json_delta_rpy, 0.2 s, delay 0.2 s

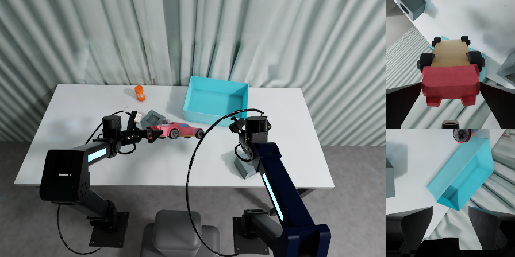R 322 -207 275, 72 10 -69, 52 58 63, 53. L 347 126 207, 51 -76 -41, 42 63 -65, 90. Camera -142 -32 1003, 54 0 -84, 4 -100 2

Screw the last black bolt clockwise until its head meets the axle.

{"right": {"position": {"x": 0.5, "y": 0.3, "z": -0.1}, "grip": 0.56}, "left": {"position": {"x": 5.2, "y": -10.6, "z": 8.9}, "rotation": {"roll": 9.8, "pitch": -2.8, "yaw": -7.3}, "grip": 0.54}}
